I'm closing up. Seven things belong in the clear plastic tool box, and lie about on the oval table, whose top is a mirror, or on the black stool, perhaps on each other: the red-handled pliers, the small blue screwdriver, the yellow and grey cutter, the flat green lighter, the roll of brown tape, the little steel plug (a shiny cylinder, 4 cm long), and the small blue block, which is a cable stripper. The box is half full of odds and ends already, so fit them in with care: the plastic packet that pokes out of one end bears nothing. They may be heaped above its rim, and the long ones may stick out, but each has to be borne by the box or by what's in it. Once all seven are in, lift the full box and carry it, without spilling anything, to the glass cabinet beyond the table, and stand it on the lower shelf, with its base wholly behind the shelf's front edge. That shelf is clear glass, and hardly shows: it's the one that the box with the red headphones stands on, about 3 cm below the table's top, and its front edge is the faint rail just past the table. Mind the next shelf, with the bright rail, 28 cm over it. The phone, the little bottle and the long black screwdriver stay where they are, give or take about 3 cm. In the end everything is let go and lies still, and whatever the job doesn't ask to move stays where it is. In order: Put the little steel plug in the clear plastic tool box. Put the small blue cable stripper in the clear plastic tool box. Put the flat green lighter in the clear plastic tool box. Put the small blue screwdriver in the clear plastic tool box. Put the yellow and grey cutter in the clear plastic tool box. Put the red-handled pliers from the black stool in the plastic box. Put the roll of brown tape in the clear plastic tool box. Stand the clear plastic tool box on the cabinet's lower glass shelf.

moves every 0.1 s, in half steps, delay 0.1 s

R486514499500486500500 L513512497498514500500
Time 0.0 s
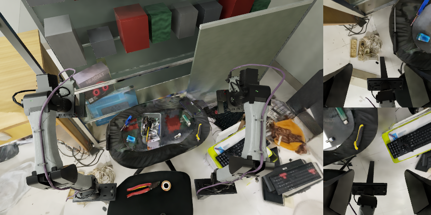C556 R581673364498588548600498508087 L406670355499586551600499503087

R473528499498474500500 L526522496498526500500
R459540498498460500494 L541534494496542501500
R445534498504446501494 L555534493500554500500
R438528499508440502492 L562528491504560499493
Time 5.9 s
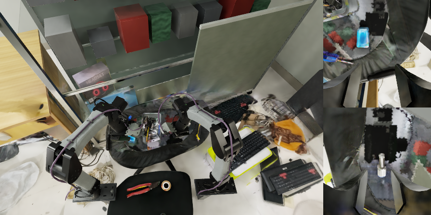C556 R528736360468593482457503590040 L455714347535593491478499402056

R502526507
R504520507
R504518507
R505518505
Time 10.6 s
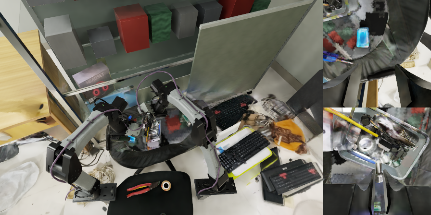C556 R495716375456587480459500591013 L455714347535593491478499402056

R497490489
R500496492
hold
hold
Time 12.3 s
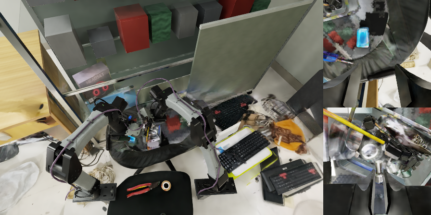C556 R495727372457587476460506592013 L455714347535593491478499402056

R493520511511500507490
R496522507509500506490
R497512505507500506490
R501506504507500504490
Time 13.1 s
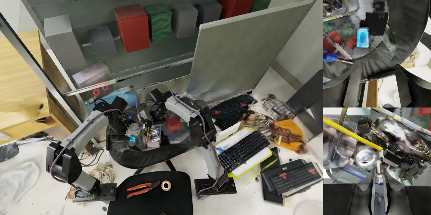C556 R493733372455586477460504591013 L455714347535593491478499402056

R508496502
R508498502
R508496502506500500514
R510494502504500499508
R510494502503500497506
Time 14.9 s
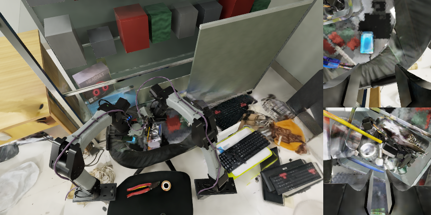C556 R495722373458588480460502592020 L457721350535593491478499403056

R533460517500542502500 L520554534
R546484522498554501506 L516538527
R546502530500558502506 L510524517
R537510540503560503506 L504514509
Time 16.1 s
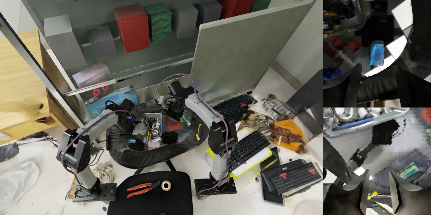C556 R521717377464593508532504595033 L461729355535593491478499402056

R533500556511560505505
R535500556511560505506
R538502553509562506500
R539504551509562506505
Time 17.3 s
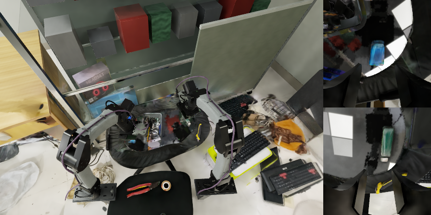C556 R541724384485596525586500551042 L461729355535593491478499402056

R496522542515510508500
R496524542513510507500
R496526538513510507500
R498526539513510507500
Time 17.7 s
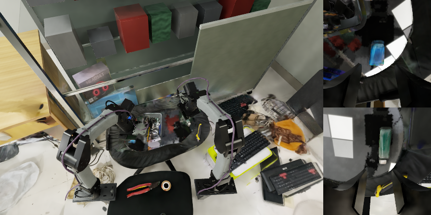C556 R542726385485595526587500549042 L461729355535593491478499402056

R497524536511508507500
R493518537511506507500
R491514537511506507500
R491514537511506507500
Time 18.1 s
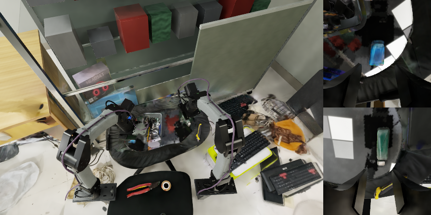C556 R543727385486595527588500548042 L461729355535593491478499402056

R491514535511506507500
R489514534511506507500
R492514531509504506500
R492514525507502506500
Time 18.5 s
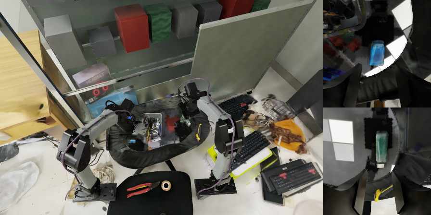C556 R543727387485594530589500546042 L461729355535593491478499402056

R494514517
R494514509
R495508503
hold
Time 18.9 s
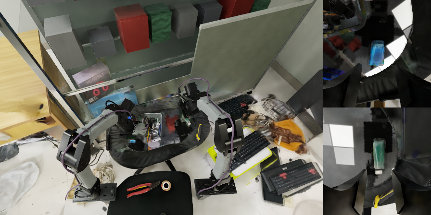C556 R543729390484593532589499545042 L461729355535593491478499402056

hold
hold
R499500498
R499500498
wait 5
L502518507502504499500
L505532514505508497500
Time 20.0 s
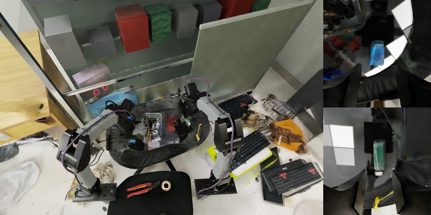C556 R542729390484593533589500545042 L461729355535593491478499402056

L508542517507512496500
L507532514507512496500
L505526512505510495500
L504522509505508497500
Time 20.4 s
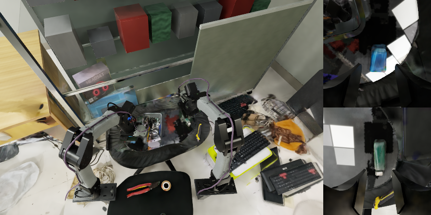C556 R542729390484593532589500545042 L461735356535593491476500403056

L503524505503506497500
L501526502
L501520502
L500518500500504498500
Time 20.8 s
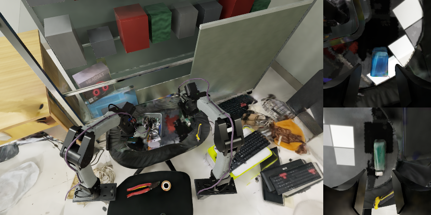C556 R542729390484593532589500545042 L461738356535593491475500403056

L499516496
L497516495498504500500
L499512496
L500508500
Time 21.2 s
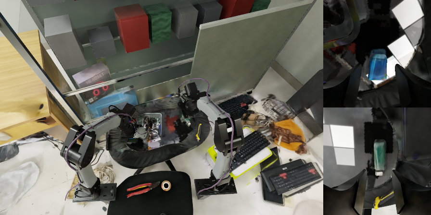C556 R542729390484593532589500545042 L461740355535593490475499403056

L500508500
L500508500
L500508500
L500508500
L500508500
L500506500
L500506498499502498460
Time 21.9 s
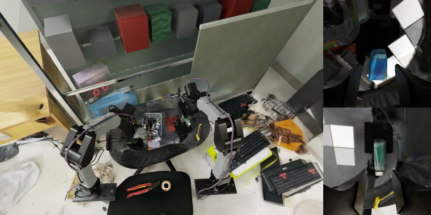C556 R542729390484593532589500545042 L461740355535593490474499403056

L500506498499502498460
L500506498498502500460
L500506498498502500470
L500506498498502500470
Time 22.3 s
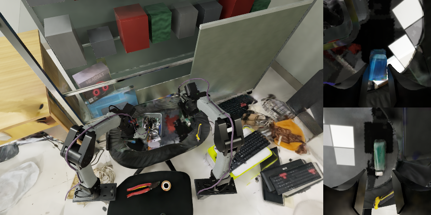C556 R542729390484593532589500545042 L461740355535593490474499404031

L500506498498502500470
L500506498
L500506498
L500506498
L500506498
L500506498
L500506498
L500506498
L500506498
L500506498
L500506498
L500506498
L500506498
L500506498
L500474498
L500442498
L502396500498496500490
L503352503500492498490
L512358503500476498490
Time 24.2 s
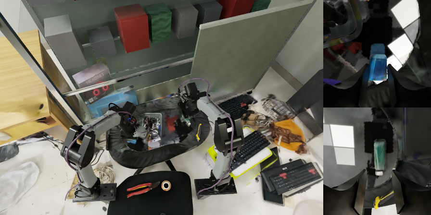C556 R542729390484593532589500545042 L461734356534593489473499404031

L515380491498460500490
L519414482496448501490
L524430487498440501490
L525438498502436500490
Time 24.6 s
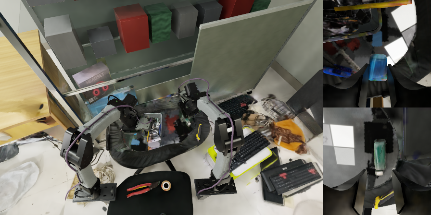C556 R542729390484593532589500545042 L465723358536593492486497401031

L526438511506432500490
L530438522511432497490
L534438529516432496490
L537440532518432494490
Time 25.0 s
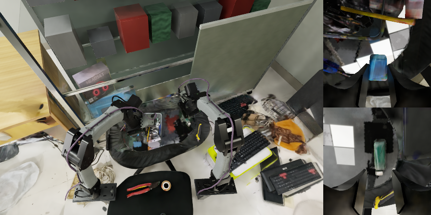C556 R542729390484593532589500545042 L468723356533595497513492401031

L539442535518430494490
L539444535518430494490
L540444539518430494490
L540448539516430494490
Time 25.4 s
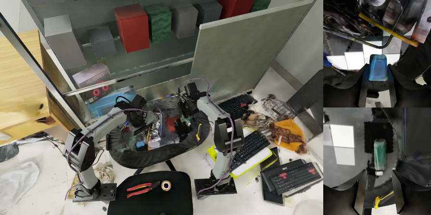C556 R542729390484593532589500545042 L473721357530595508540495409031

L540452539516430494490
L538460536514430495490
L539464535514430495490
L538462536514430495490
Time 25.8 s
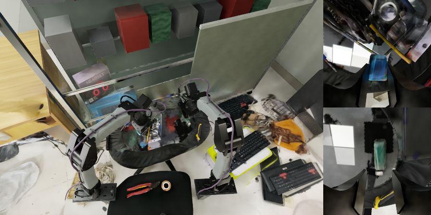C556 R542729390484593532589500545042 L478720359525595517564497423031

L538460536514430493490
L538460536514428493490
L535460534514428495490
L534462529513430497490
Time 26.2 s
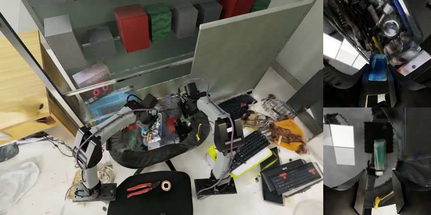C556 R542729390484593532589500545042 L484719363518595525583499445031

L529462526511432499490
L516464518509446498490
L510466517509450498490
L507466514509454498490
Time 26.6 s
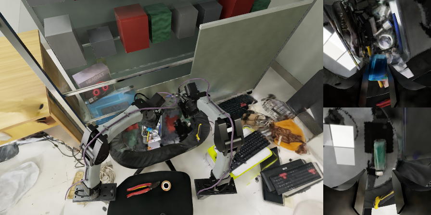C556 R542729390484593532589500545042 L489719365511595530594500467031

L513464516510454501490
L513464514511462499490
L511466513511464499490
L507466512510462501490
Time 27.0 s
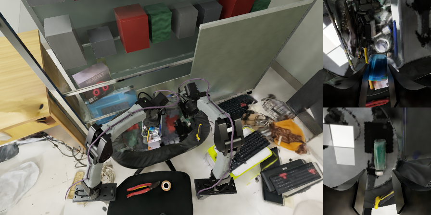C556 R542729390484593532589500545042 L492719366506595532598500483031

L509466515510462501490
L505466514510470501490
L498468508508478500490
L494466507508484500490
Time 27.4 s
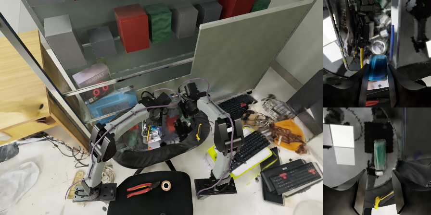C556 R542729390484593532589500545042 L494719367501595533600501495031

L496466509511488499490
L498466510511490499490
L497466512511490499490
L498468510511492499490
